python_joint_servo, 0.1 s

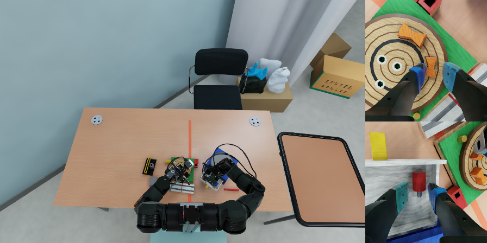R joints 44 40 -73 69 -56 35 46, 260 -106 79, -8 49 -87, 54 76 37, 21. L joints -18 -18 43 78 -21 -14 50, 289 19 57, 31 -38 -87, -78 -63 0, 18. Camera -84 30 1320, 51 1 -86, 1 -100 0
right.servo_j([0.765, 0.695, -1.282, 1.206, -0.983, 0.612, 0.808])
right.gripper.move(0.021)
left.servo_j([-0.312, -0.308, 0.759, 1.358, -0.373, -0.247, 0.869])
left.gripper.move(0.018)

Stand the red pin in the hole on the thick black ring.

right.servo_j([0.758, 0.687, -1.277, 1.204, -0.988, 0.621, 0.805])
left.servo_j([-0.304, -0.324, 0.743, 1.418, -0.387, -0.232, 0.899])
left.gripper.move(0.017)
